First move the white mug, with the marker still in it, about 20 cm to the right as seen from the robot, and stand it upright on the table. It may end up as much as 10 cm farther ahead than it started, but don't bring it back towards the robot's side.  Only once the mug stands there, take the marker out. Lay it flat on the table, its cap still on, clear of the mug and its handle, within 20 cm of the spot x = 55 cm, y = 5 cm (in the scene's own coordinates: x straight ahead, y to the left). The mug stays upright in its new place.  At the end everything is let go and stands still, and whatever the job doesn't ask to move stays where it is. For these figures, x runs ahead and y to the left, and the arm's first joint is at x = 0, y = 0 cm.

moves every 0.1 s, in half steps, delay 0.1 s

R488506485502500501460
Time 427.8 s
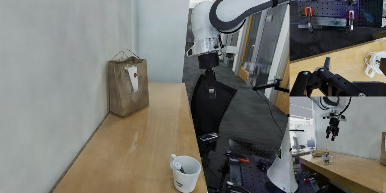C521 R567565415518595474464482409089e660472380

R475512472502500504460
R447528439506500509460
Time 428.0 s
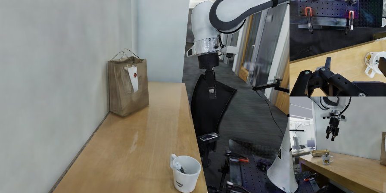C521 R567565414518595474465482408076e660472380

R422542411510500514461
R406558388514502519470
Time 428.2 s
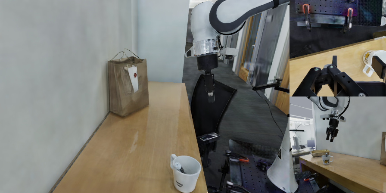C521 R562567409515596476466482408057e659472380

R398566378516502523480
R401576380515502524490
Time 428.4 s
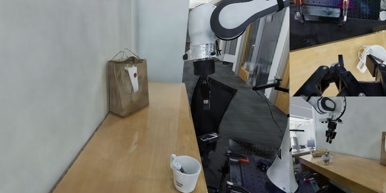C521 R555572400510597480467484407038e658472380

R407582387515502524500
R423586409513504520500
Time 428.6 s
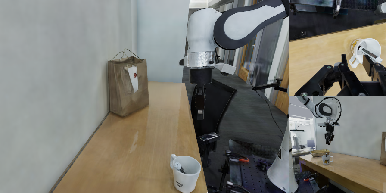C521 R547578392504599484469486406037e656471379

R439586429509504515500
R460572455505504510500
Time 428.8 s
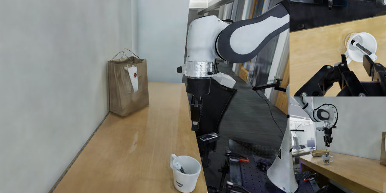C521 R543584386500599488469488406037e652471380

R474558474502504508500
R484534485501504506500
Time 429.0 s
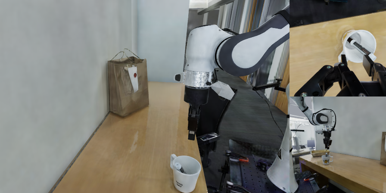C521 R541589384498599489469489405037e649470380

R488516490
R492504490
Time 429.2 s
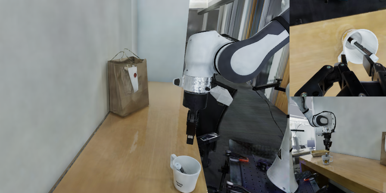C521 R540591384498599489469489406037e647470380

R492500490
R494498491
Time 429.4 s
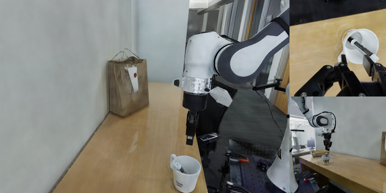C521 R540592384498599489469489406037e647470380

R494498491
R497500491
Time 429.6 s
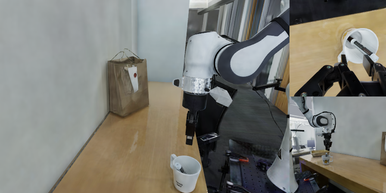C521 R540591383497599490469489406037e647470380

R498500492
R501500496
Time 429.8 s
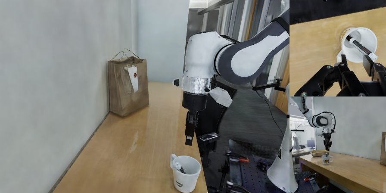C521 R539591382497599489468489406037e647470380

hold
hold
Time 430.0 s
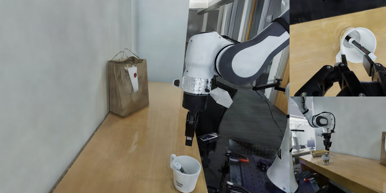C521 R539592382496599489468489406037e647470380

hold
R506520509
R510542518
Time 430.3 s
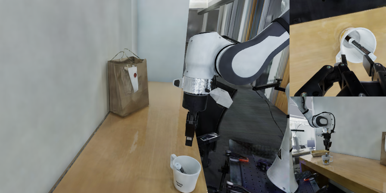C521 R539592382496599489468489406037e647470380

R511584519
R510618518
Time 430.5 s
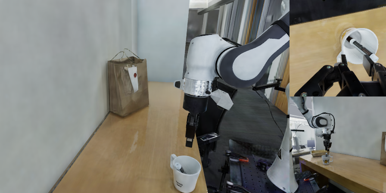C521 R540595383495599490467489406037e645470381

R507622512
R501612506498496496500
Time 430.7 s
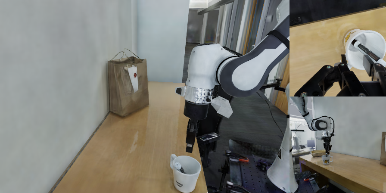C521 R541604384495599490466489407037e640470382

R496584499497494498500
R491558496497494498500
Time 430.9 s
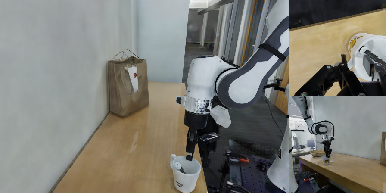C521 R542611384495599490466489407037e633470383

R491534496498494499463
R489516498498494499463
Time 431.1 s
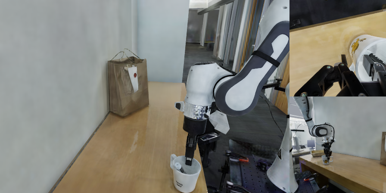C521 R542615384496599490466489407034e630470384

R489506498498494499466
R489502498497494501476
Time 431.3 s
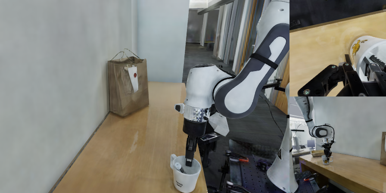C521 R542615384496599490466489407015e628470384

R488500500497494501486
R493502500498494499493
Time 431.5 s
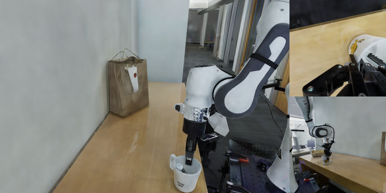C521 R542615384496599489467488406007e628470384

R494502501498496499493
R494502501498498499493
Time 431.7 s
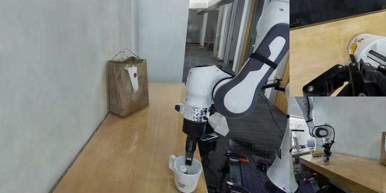C521 R541615384496599489468488406007e628470384

R496502502
R496502502
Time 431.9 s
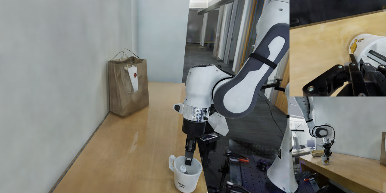C521 R541615384496599489469488406007e628470384

hold
hold
